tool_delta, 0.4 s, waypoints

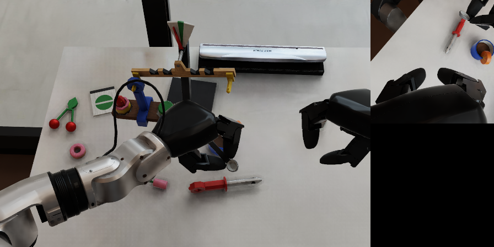R 181 584 285, -40 89 -24, -57 -4 82, 18, tips -13 65 124, -12 91 122, -48 37 56. L 39 613 290, 60 75 -28, 72 -35 60, 8, tips 19 78 119, 23 92 124, 51 42 48. Camera 708, -3 87 50, 100 4 0

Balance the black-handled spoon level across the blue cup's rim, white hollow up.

R488494499504494502506t500501500i500499500 L527508505527524503492t500500500i500500500m500500500
